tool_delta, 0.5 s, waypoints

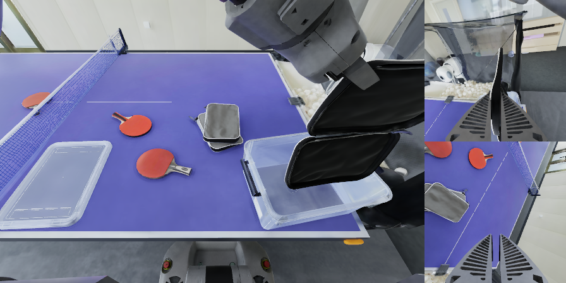R 87 70 644, -29 73 62, -44 -68 59, 14. L 229 129 246, 83 50 24, 18 17 -97, 18. Base. Head 0 48. Camera 650, 0 75 66, 100 0 0

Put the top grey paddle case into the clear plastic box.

R500500500500500500499 L393522566497501494482 E500500
